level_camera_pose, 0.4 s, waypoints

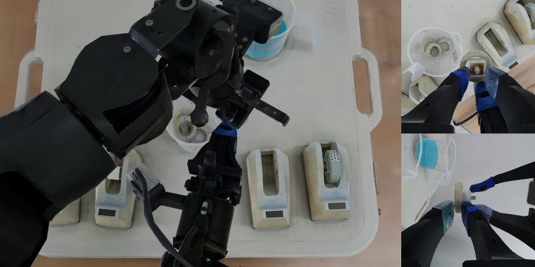R 17 569 176, 21 20 96, -3 -98 21, 7. L 25 555 201, 22 97 4, 80 -16 -58, 17. Camera 733, -3 96 29, 100 3 0
R504642294521520596497402521007 L506639300522597504580484442017

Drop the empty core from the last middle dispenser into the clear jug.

R504644293521523595497403524000 L506638300523597503580483442000
